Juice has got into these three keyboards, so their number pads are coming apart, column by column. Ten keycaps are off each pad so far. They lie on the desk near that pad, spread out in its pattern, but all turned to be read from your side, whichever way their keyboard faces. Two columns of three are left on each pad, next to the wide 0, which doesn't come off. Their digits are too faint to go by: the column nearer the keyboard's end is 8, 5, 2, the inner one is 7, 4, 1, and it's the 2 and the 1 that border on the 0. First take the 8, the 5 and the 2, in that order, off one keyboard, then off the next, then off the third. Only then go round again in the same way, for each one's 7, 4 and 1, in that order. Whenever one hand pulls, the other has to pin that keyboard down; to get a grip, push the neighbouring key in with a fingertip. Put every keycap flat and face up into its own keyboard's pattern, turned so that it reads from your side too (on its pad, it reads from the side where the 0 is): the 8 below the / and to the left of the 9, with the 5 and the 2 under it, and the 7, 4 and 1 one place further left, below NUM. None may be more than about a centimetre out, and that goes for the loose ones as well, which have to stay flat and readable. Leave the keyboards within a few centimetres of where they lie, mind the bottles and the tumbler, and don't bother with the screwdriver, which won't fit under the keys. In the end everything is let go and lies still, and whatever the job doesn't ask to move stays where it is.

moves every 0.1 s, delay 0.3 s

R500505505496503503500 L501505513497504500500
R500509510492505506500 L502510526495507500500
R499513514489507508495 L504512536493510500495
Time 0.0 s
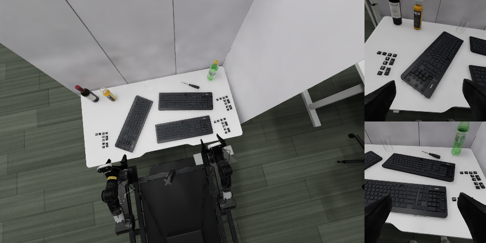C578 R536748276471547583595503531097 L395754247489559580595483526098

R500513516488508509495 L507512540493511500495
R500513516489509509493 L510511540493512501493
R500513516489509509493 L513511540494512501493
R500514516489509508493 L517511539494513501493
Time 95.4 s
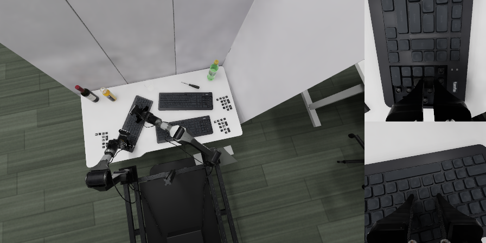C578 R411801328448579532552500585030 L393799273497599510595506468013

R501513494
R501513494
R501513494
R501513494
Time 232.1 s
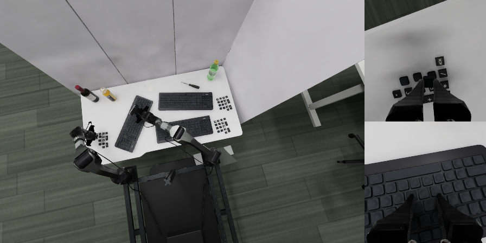C578 R410801328448579532552500585030 L338796282496600500505500600013

R501513495 L493508499498490498500
R501513495 L496509499499494499500
R501513495 L499511498499496499500
R501513495 L500512499
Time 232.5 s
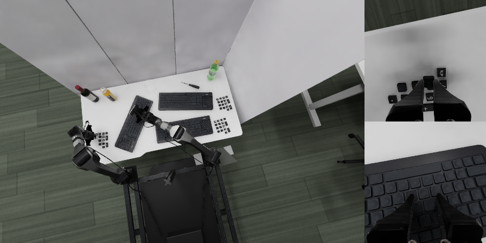C578 R410801328448579532552500585030 L335799282497600498492502600013

R501513495 L500512499
R501513495 L500510499
R501513495 L500507499
R501513495 L500506499
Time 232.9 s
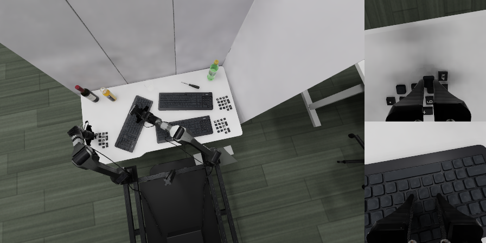C578 R410801328448579532552500585030 L335801282499600497489503599013

R501513495 L500506499
R501513495 L500505499
R501513495 L500505499
R501513495 L500505499
R501513495 L500504499
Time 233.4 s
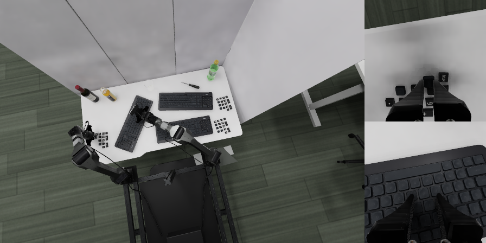C578 R410801328448579532552500585030 L334801282499600497489503599013

R501513495 L500502499
R501513495
R501513495
R501513495
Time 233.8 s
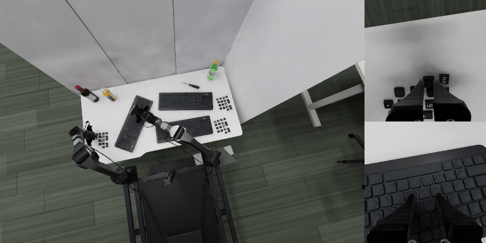C578 R410801328448579532552500585030 L335803282499600497488503599013

R501513495
R501513495 L500501500
R501513495 L501503501
R501513495 L501505501
R501513495 L501506501
R501513495 L501506501
R501513495 L501505501
R501513495 L501503501
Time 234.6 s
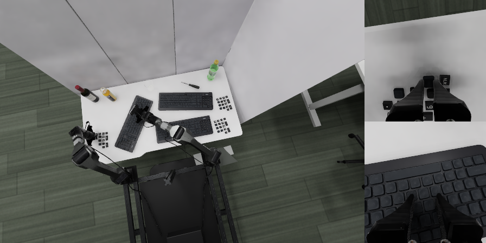C578 R410801328448579532552500585030 L335804282499600497487503599013

R501513495 L501503501
R501513495 L501502501500500500514
R501513495
R501513495 L501501501500500500496
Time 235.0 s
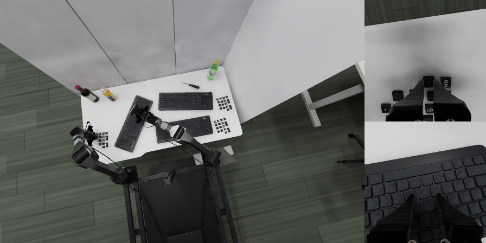C578 R410801328448579532552500585030 L334805282499600497487503599013

R501513495 L501501501500500500493
R501513495
R501513495
R501513495
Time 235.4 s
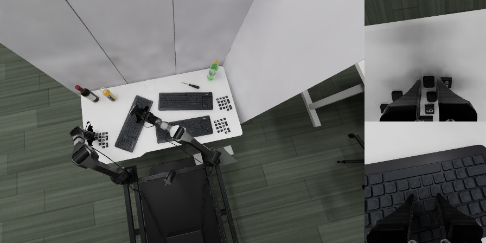C578 R410801328448579532552500585030 L334805282499600497487503599017

R501513495
R501513495 L500493500501500501500
R501513495 L500486499502500502500
R501513495 L500477500503500504500
R501513495 L500469501505501505500
R501513495 L499476501503524504514
R501513495 L500486500500547503514
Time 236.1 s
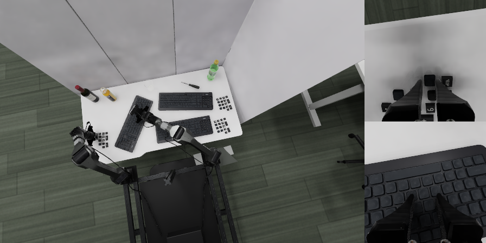C578 R410801328448579532552500585030 L335803281498600498486502599018

R501513495 L500494500497565503506
R501513495 L500496500496571503500
R501513495 L512491500498556503500
R501513495 L525485499500539503500
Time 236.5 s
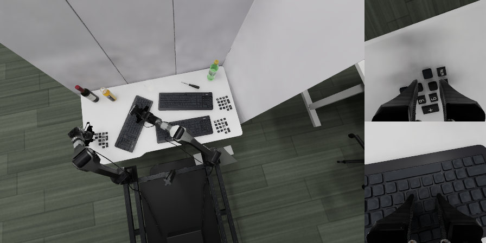C578 R410801328448579532552500585030 L334798281495600501525500597031

R501513495 L535486498501527502500
R501513495 L539489500501524501500
R501513495 L540493500500523501500
R501513495 L540494499500523501500
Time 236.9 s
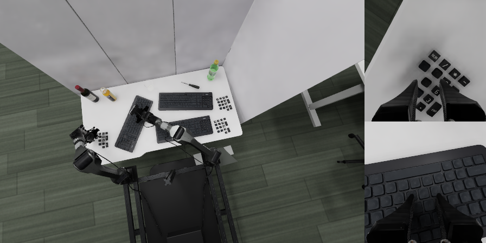C578 R410801328448579532552500585030 L338796280495600502568502573031

R501513495 L541495499500524501500
R501513495 L540496499500525501500
R501513495 L540497499500526501500
R501513495 L539497498501527502500
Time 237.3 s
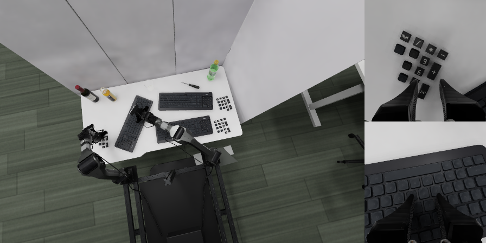C578 R410801328448579532552500585030 L352795279496600502584502554031

R501513495 L538497498501527502500
R501513495 L537497499501527502500
R501513495 L536498499501527502500
R501513495 L536499498501527502500
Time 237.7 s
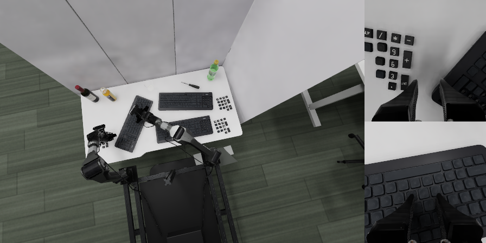C578 R410801328448579532552500585030 L365794279497600503596502529031

R501513495 L534500498501526501500
R501513495 L531501499500525501500
R501513495 L521500500501519501500
R501513495 L517501500500516501500
